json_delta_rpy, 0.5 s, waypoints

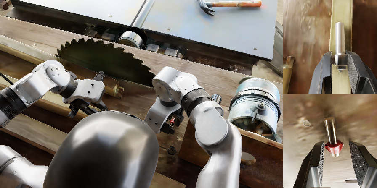R 329 -26 14, 4 -14 -99, 34 93 -12, 31. L 259 143 70, 8 -65 -76, -99 0 -11, 17. Camera -73 -72 672, 57 19 -80, 32 -95 0

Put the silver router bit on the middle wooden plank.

{"right": {"position": {"x": 0.7, "y": -2.6, "z": -1.4}, "rotation": {"roll": -0.4, "pitch": -0.2, "yaw": 0.1}, "grip": 0.00}, "left": {"position": {"x": -1.1, "y": -0.7, "z": -2.1}, "rotation": {"roll": 0.0, "pitch": 0.2, "yaw": -0.1}, "grip": 0.45}}
